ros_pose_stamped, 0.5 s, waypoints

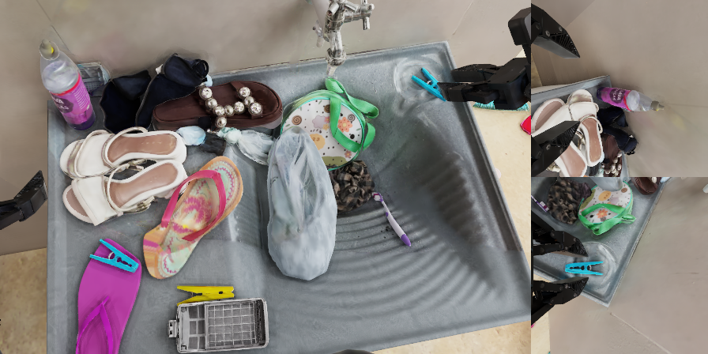R 564 -463 50, 58 34 -74, 52 -86 0, 37. L 481 336 135, 79 -21 -57, -26 -97 -1, 103. Camera 155 -17 769, 36 -6 -93, -18 -98 0
right_pose: {position: {x: 0.5642, y: -0.4626, z: 0.0500}, orientation: {x: -0.899, y: -0.251, z: -0.347, w: 0.094}}
right_gripper: {position: 0.0367}
left_pose: {position: {x: 0.4811, y: 0.3360, z: 0.1349}, orientation: {x: 0.880, y: -0.117, z: 0.457, w: 0.058}}
left_gripper: {position: 0.1030}

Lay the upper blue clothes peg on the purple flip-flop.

right_pose: {position: {x: 0.5782, y: -0.4549, z: 0.0173}, orientation: {x: -0.901, y: -0.240, z: -0.350, w: 0.090}}
right_gripper: {position: 0.0377}
